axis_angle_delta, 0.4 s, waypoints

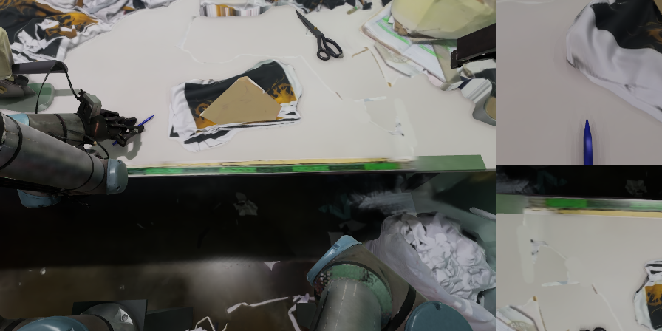R 373 -354 420, 49 0 -87, 0 100 0, 88. L 536 295 14, 49 -52 -70, -73 -68 0, 32. Camera 74 -3 733, 41 -2 -91, -4 -100 1

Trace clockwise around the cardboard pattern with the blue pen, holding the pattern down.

left position: 0.0 0.0 0.4; rotation: 0.81 0.05 -0.58 0.7; gripper: 3.2
